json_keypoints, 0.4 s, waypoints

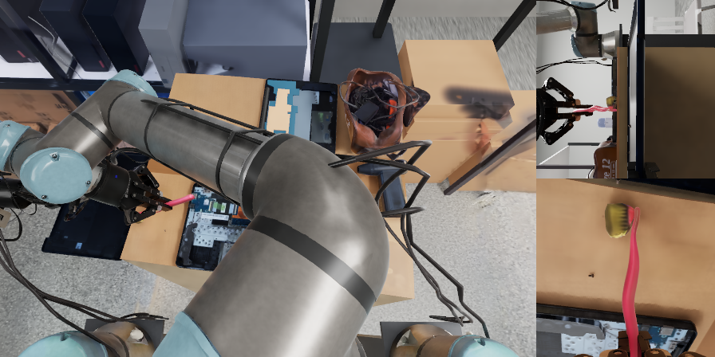R 313 237 71, -1 -55 -83, 100 3 -4, 9. L 362 521 -26, -9 -100 0, -1 0 -100, 7. Camera 68 1 762, 41 1 -91, 1 -100 -1
{"right": {"points": [314.2, 303.0, 171.2, 298.0, 236.2, 71.8, 327.4, 237.1, 70.7]}, "left": {"points": [372.6, 640.9, -25.9, 361.5, 521.4, -39.6, 361.6, 521.4, -12.5]}}

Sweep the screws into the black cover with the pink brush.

{"right": {"points": [315.8, 334.9, 170.8, 304.3, 268.4, 71.1, 324.3, 269.0, 70.4]}, "left": {"points": [372.7, 641.0, -25.8, 361.5, 521.6, -36.0, 361.6, 521.5, -15.9]}}
